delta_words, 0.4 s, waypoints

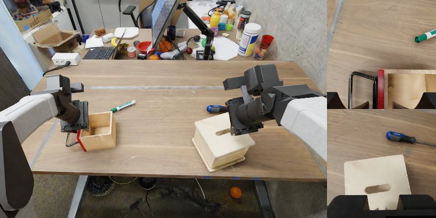R 217 475 345, -11 84 53, 98 -1 21, 11. L -314 562 423, -8 86 50, 99 1 16, 41. Camera 631, -1 73 69, 100 1 0

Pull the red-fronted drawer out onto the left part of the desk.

R right 8 up 28 away 57 tipaway 6 ccw 18 open 22 L right 2 up 62 near 2 tipaway 1 cw 5 tipright 1 open 1
